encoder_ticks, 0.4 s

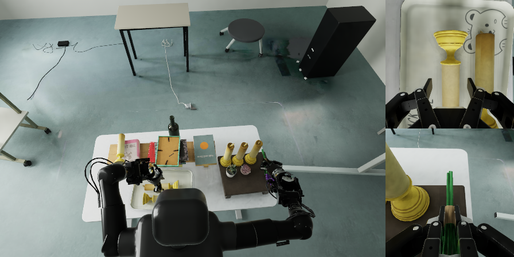R joints 19 -67 44 70 82 -11 -16, 429 -517 164, 77 6 -64, 7 -100 -1, 16. L joints -100 12 48 -81 -82 12 25, 339 118 77, -1 -24 -97, -100 3 0, 67. Camera -82 -48 1383, 53 -2 -85, -4 -100 0
2266,1287,2550,2848,2986,1928,1868,16,911,2184,2594,1126,1112,2181,2336,67

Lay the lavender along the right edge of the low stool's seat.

2265,1292,2546,2845,2985,1934,1874,0,911,2184,2594,1126,1112,2181,2336,68
